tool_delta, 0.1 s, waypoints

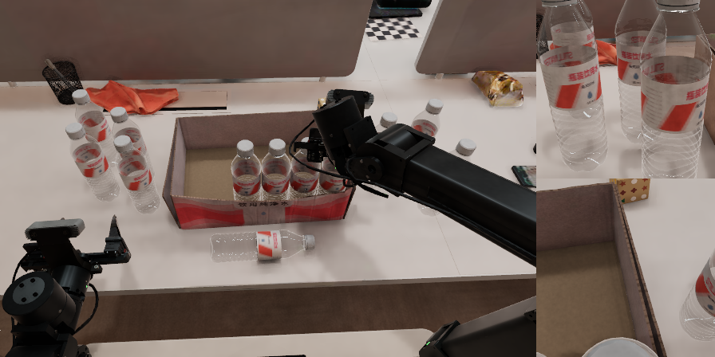R 143 487 497, 7 58 81, 100 0 -9, 49. L -318 560 352, -8 7 99, 100 0 8, 87. Camera 714, 1 77 64, 100 -1 0

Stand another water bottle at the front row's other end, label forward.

R514513484498502501501 L500500500
